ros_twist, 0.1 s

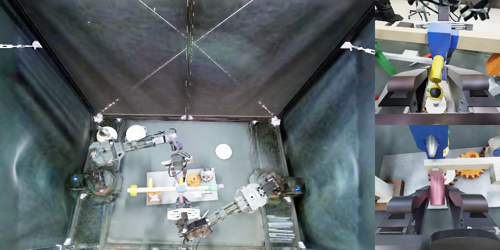R -92 23 128, 70 13 -70, 8 -99 -11, 19. L -15 28 206, -86 -19 -47, -23 97 1, 17. Camera -232 12 1256, 45 -1 -90, 1 -100 2

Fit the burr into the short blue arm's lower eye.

right_twist: {linear: {x: 0.007, y: -0.010, z: 0.024}, angular: {x: 0.03, y: 0.00, z: 0.14}}
right_gripper: {position: 0.000}
left_twist: {linear: {x: 0.006, y: 0.004, z: 0.002}, angular: {x: 0.00, y: 0.00, z: 0.00}}
left_gripper: {position: 0.002}
